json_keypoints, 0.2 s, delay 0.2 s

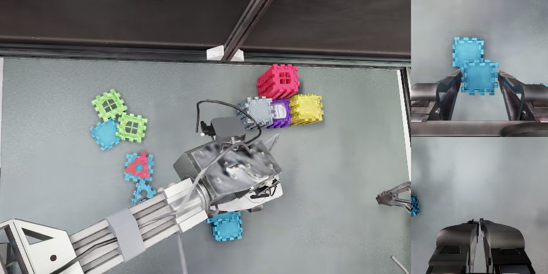R 133 -256 105, 8 43 -90, 2 -90 -43, 0. L 136 34 69, -24 1 -97, -9 100 3, 49. Camera 144 192 713, 16 -20 -96, -5 -98 20
{"right": {"points": [123.4, -306.8, 212.9, 132.6, -246.7, 109.0, 133.0, -264.8, 100.5]}, "left": {"points": [164.8, 32.5, 185.6, 132.4, 68.0, 70.4, 138.9, -0.7, 68.1]}}

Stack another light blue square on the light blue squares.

{"left": {"points": [133.4, 8.8, 176.6, 102.9, 38.8, 60.2, 106.2, -23.5, 60.0]}}
